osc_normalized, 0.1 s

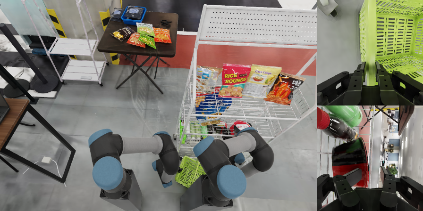R 553 -497 491, 96 21 -20, 20 4 98, 38. L 256 -135 189, -15 -35 -93, -36 -85 38, 17. Camera -165 48 1849, 56 2 -83, 6 -100 2

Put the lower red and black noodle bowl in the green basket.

[-0.002, -0.001, 0.009, 0.000, 0.000, 0.000, 0.10, 0.000, 0.000, 0.000, 0.000, 0.000, 0.000, 1.00]
